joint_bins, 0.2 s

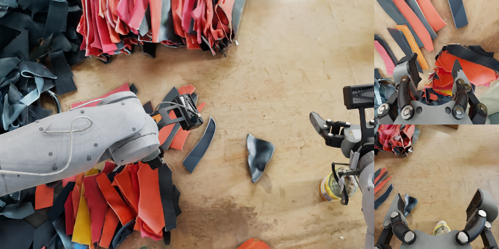R joints -88 -80 92 -125 -76 -3 63, 462 -237 205, 81 14 -57, 16 -99 -2, 121. L joints 6 -53 13 -96 17 2 -61, 399 131 93, 10 -9 -99, -88 -48 -5, 61. Camera 191 50 1025, 27 1 -96, 4 -100 0

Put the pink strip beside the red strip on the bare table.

128 128 128 128 128 128 128 255 128 130 127 137 127 116 131 131
